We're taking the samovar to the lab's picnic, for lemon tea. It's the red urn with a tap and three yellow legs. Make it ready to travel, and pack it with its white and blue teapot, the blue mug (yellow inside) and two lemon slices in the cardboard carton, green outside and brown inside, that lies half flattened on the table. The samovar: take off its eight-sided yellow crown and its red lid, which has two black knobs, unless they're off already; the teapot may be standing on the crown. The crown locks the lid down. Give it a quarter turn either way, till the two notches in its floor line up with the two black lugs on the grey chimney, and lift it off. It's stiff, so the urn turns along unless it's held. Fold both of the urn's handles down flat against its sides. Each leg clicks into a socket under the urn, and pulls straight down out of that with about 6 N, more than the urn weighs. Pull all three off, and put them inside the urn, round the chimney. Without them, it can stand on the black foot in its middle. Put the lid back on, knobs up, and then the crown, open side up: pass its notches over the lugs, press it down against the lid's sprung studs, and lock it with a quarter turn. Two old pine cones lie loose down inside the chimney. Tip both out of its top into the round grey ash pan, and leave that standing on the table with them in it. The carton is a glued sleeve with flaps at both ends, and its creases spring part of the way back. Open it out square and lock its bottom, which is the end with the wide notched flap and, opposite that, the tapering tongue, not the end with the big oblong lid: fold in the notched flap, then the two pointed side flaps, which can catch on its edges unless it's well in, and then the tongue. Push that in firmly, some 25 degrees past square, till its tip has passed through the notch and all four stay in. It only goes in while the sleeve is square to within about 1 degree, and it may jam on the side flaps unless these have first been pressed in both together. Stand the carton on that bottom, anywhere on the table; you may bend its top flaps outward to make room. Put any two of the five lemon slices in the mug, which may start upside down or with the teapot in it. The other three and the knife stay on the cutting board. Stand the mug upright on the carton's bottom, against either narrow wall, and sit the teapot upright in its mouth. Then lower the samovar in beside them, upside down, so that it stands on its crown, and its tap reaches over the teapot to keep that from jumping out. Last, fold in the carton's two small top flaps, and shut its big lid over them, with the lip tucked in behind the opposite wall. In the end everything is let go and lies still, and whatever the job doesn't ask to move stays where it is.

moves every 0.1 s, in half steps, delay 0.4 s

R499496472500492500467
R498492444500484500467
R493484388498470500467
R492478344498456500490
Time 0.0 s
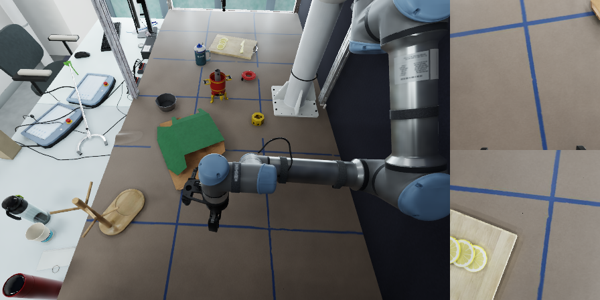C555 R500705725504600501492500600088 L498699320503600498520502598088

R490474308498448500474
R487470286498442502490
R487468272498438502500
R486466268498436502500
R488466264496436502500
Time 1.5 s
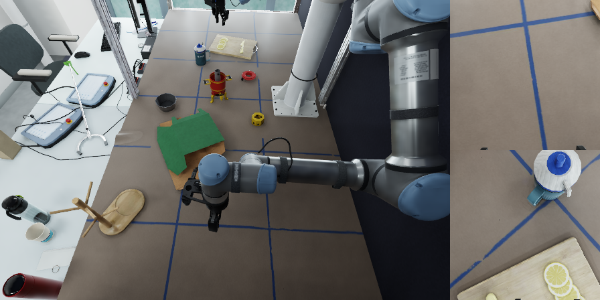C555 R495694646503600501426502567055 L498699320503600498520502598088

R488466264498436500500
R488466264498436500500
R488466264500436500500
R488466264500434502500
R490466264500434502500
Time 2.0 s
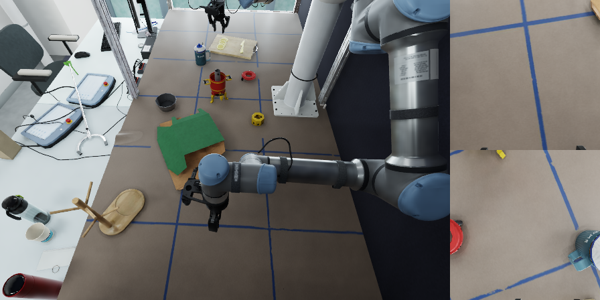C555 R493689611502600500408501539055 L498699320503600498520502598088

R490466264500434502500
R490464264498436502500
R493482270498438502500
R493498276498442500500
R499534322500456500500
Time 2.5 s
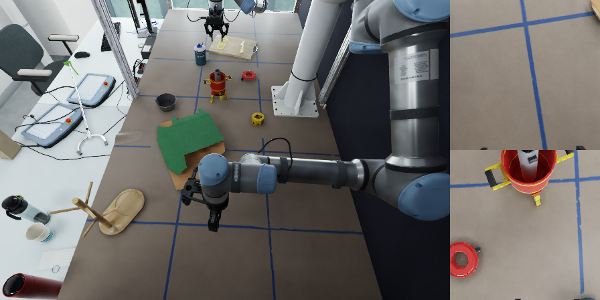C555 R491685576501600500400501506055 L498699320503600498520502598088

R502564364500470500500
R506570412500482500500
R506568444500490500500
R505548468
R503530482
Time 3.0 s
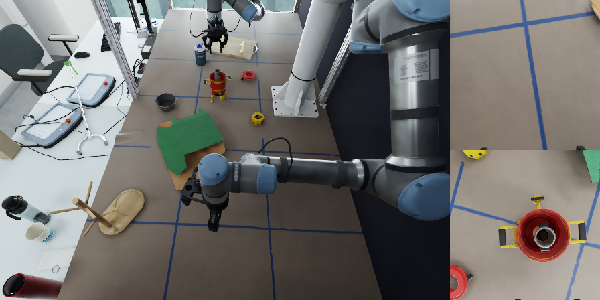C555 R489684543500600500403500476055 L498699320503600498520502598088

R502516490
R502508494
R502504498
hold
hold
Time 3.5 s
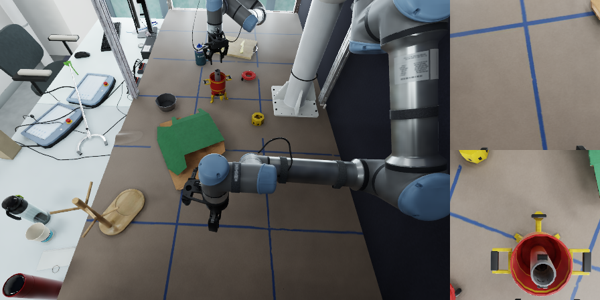C555 R490692535500600500405501470055 L498699320503600498520502598088

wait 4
R504512488
R507526476
R507542470
R509556468
R505558474
R503558482
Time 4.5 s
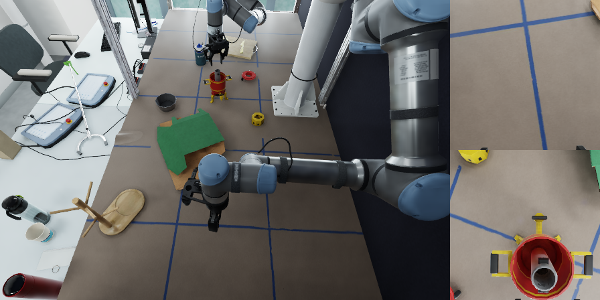C555 R490693534500600500405501470055 L498699320503600498520502598088

R502554490
R502552496
R502538498
R502526498
R500516498
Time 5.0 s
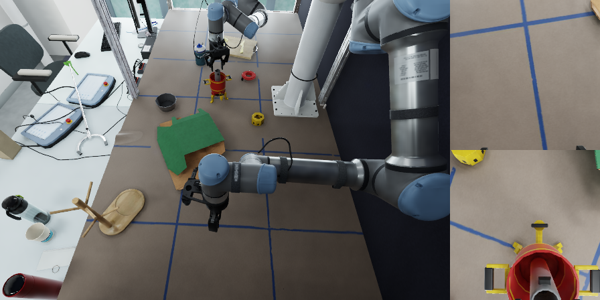C555 R491701530500600500405500470055 L498699320503600498520502598088

R500510498
R500506498
hold
hold
hold
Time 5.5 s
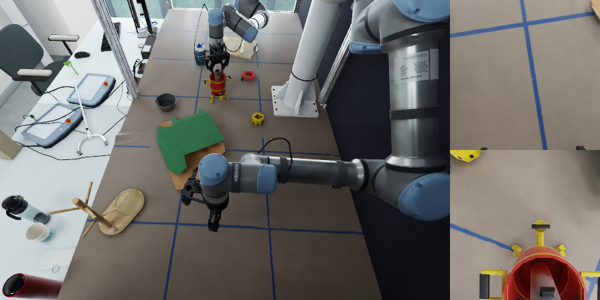C555 R491706530500600500405500470055 L498699320503600498520502598088

hold
hold
R500498500500500502460
R500498500500500502460
R500498500500500502460
hold
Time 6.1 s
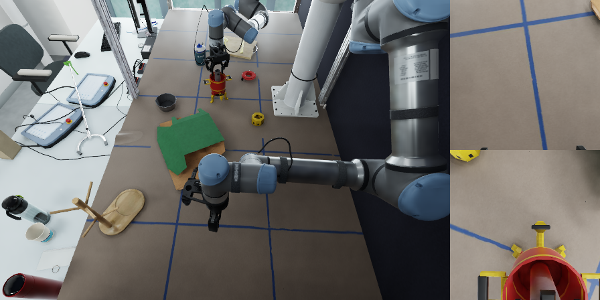C555 R491707530500600500405500470055 L498699320503600498520502598088

R500500500500500500460
R500500500500500500467
R500500500500500500467
R500500500500500500467
hold
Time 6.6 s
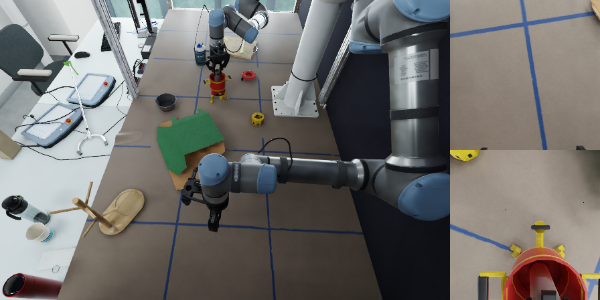C555 R491706530500600500405500470033 L498699320503600498520502598088

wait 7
L493496528506504504460
L484490557512508507460
L471480611523514515460
L456472658531520521490
L448464694537524526465
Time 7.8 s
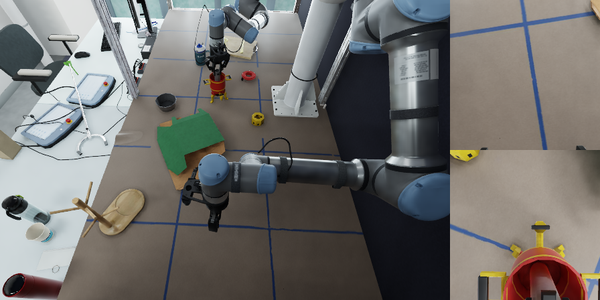C555 R491706530500600500405500470033 L498699320503600498520502598088

L443460717541528530481
L443458729543528534492
L444456735544530536492
L446456738544530538500
L450456738542530538500
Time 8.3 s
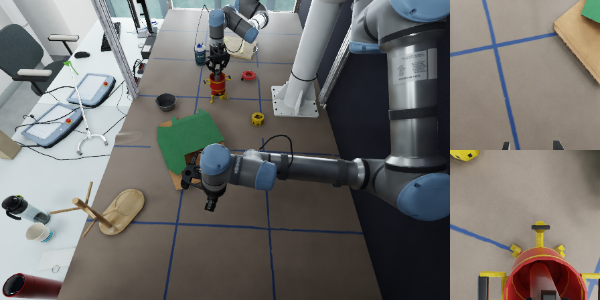C555 R491706530500600500405500470033 L493696337495599509527492596048

L458456738542528540500
L464456740542528540500
R500478500 L472454741540526542500
R500458500 L478454741540526544500
R498414500498504498490 L488452743540524546500
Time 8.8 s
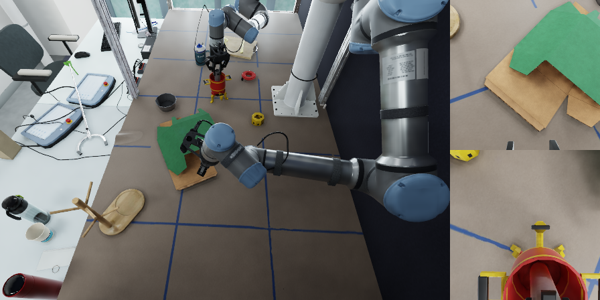C555 R491706530500600500405500470033 L484690372480592532544479587040

R494376496496506498490 L494452742540524548500
R490338496494510496490 L504448746540522550500
R486310495494514496490 L512448746540522550500
R484292495492518496490 L522448743538520552500
R482282495492520494490 L530448741536518553500
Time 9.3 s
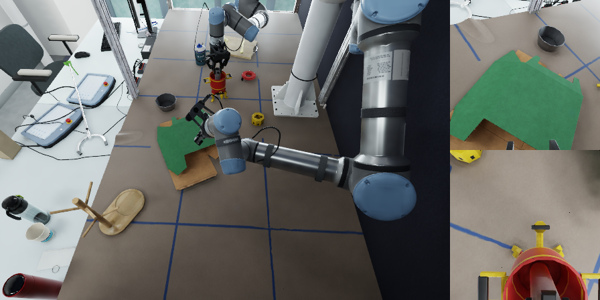C555 R492702530500600500404500470033 L479684407466578553561475576040

R482276495492522494490 L538448739536516555500
R482274495492524494490 L544446738536514555500
R482272495492524494490 L548446736534512555500
R484272493490524494490 L550446736534510555500
R484292495492520494490 L545452714530508551500
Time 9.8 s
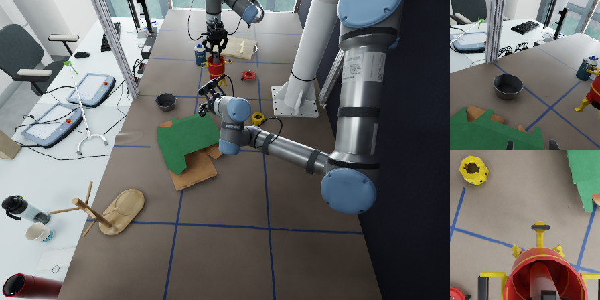C555 R490675529502600497403502478033 L480677443455555570575480563040

R486310495492518494490 L542456694528506547500
R488352496494514496490 L532470651522504537500
R492386496496512496490 L525476615517502527500
R494426498496508498490 L517486573511500518500
R496454498 L510492544506500510500
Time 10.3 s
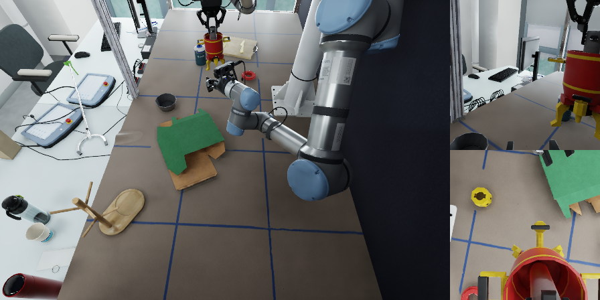C555 R487642528505600492401504489033 L487669479448528581583492555040

R498474500 L505496524502500506500
R498486500 L502498512
R498490500 L500500506
R498494500
R500494500
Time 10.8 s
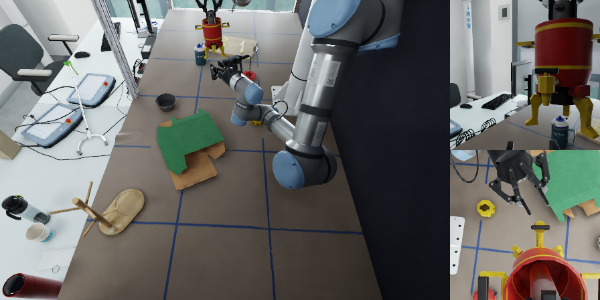C555 R486627528506599490400506495033 L490666495446514583584499554040

hold
hold
hold
hold
hold
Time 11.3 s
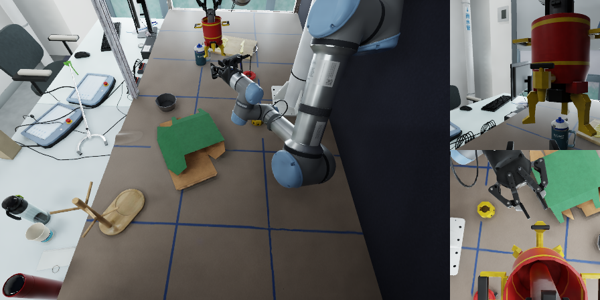C555 R486625528506599489400506495033 L490666496446513583584500554040

L491500512
L481502527498500498500
L464504556496500496500
L447508578494500494500
L442508588494500494500
L442510590494500494500
L449510578
L457508566
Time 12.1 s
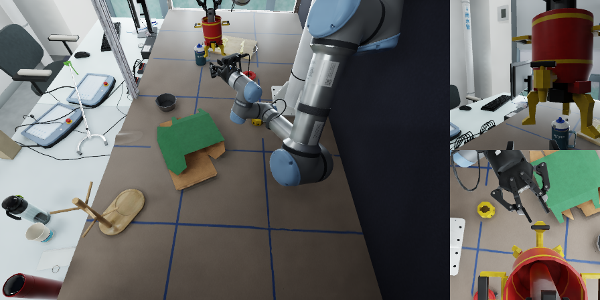C555 R486625528506599489400506495033 L488666499446514583584500554040

L464508552
L470508543
L477506531
L485504521
L490502510
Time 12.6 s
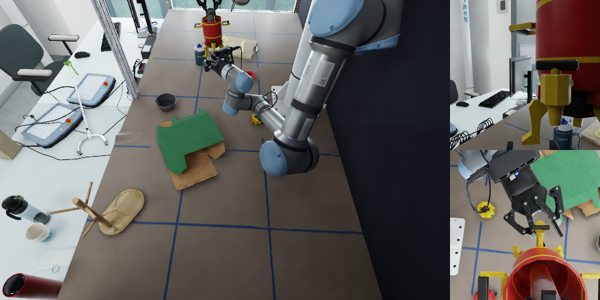C555 R486625528506599489400505495033 L481668511447517583584500554040

L494500504
L496500502500500500460
L498500500500500500460
L500500500500500500460
hold
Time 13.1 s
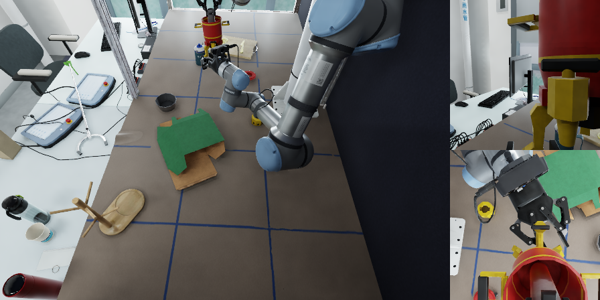C555 R486625528506599489400506495033 L478669516447518583584499554040

L500498500500500500473
L500498500500500500479
L500498500500500500479
L500498500500500500479
hold
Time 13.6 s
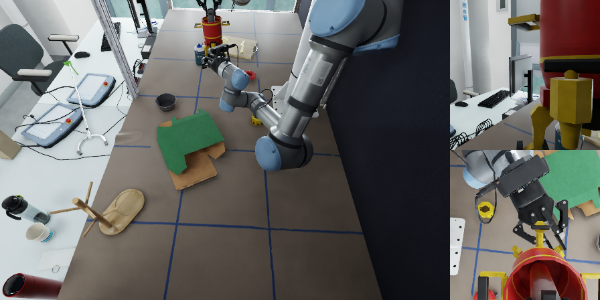C555 R486625528506599489400506495033 L477669516447518583584499554021

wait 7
L502512498
L502524496
L504536496
L504550494
L528542461500500502490
L551524426502500504490
L578494393500502512490
L597468372497504522490
L600434394474510557490
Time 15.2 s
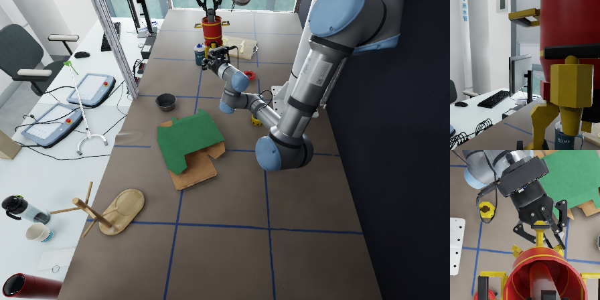C555 R486625528506599489400506495034 L478671516447517583584499554021

L597406420450514590490
L588384450429518621490
L583372473416520640490
R500500498500486502490 L575364485408520650490
R500500498500474504490 L572362493404520654490
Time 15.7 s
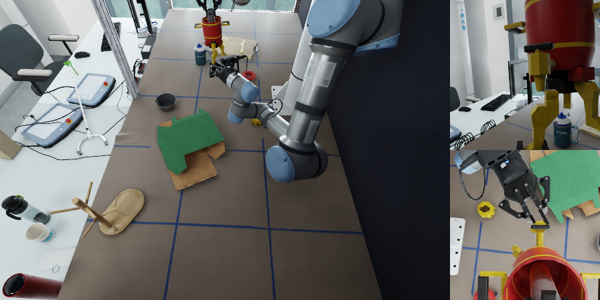C555 R486625528506599489400506495034 L488669501447513584585510552021

R502500496498450506490 L558358502403520660490
R502502496498432508490 L546352508401518664490
R504502494498424508490 L527348519399518670490
R504502494498424508490 L509342528397516674490
R504502496498436508490 L493338534395516678490
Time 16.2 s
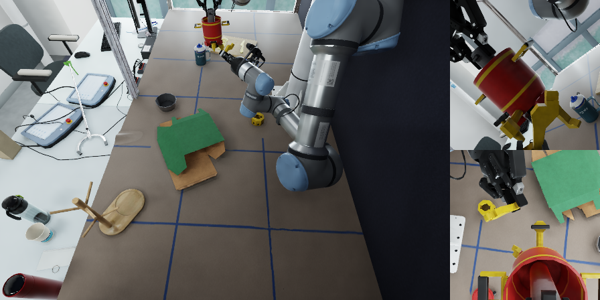C555 R486625528506599490401505491034 L500651496447511584558577527021

R504502496498448506490 L484334541393514683490
R502502496500466504490 L476332547394512687490
R502502496500478502490 L472332551392510689490
R502500498500488502490 L465360564407506670490
L459388576420502651490
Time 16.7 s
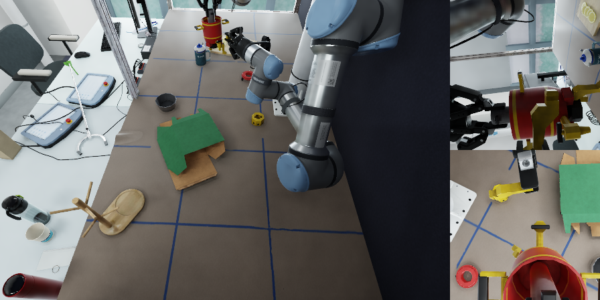C555 R486625528505599491410500456034 L504631499446508584487598483021

L461422576439500621490
L463454572458500590490
L470480551474498557490
L479494533485498533490
L489500518493500516490
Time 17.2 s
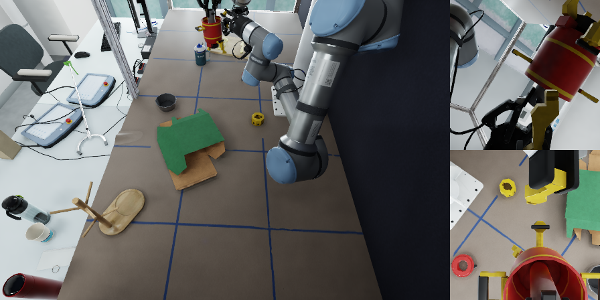C555 R486625527504599491416499446034 L500611506446501584425544451021

L492502510496500508490
L496504506
L496504504
L498504502
L498504502
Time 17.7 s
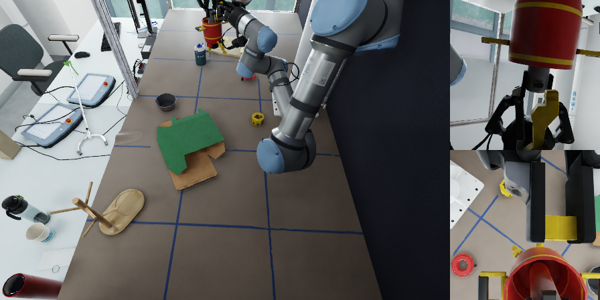C555 R486625527504599491416499446033 L496606513446496584416512447021

hold
hold
hold
hold
L494502510
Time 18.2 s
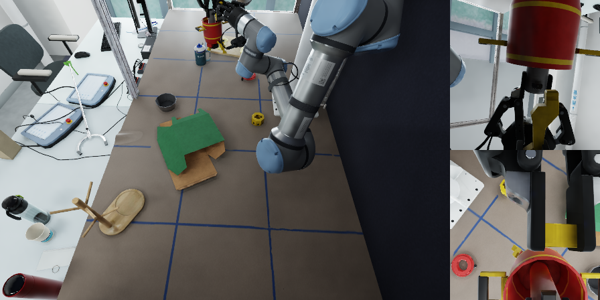C555 R486625527504599491416499446033 L496607514446496584416510447021

L487504521
L479508533
L474510541
L474510543
L476508541
L481520531
L487530521
L493546512
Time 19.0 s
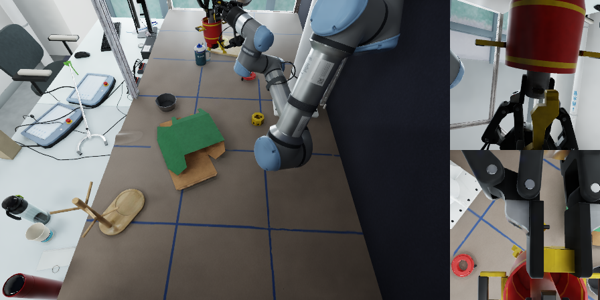C555 R486625527504599491416499446033 L494608517446496584416511447021

L496556506
L498562504
L500564502
L500562500
L500558500
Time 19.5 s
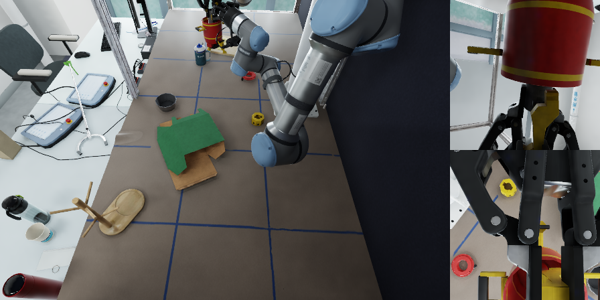C555 R486625527504599491416499446033 L491611522446496584416511447021

L500544500
L500530500
L500518500
L500510500
L500506500500498500514
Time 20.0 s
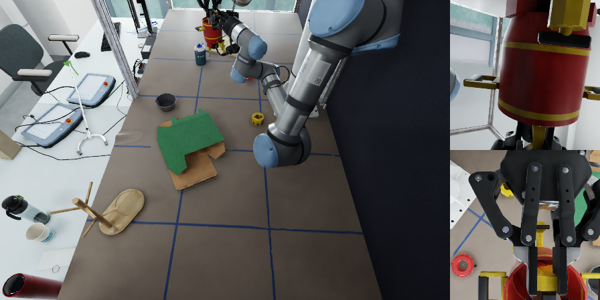C555 R486625527504599491416499446033 L491620522446496584416511447021

L502502500500498500507
L502498500500498500507
L500496500500500500507
L500496500500500500506
L500494500
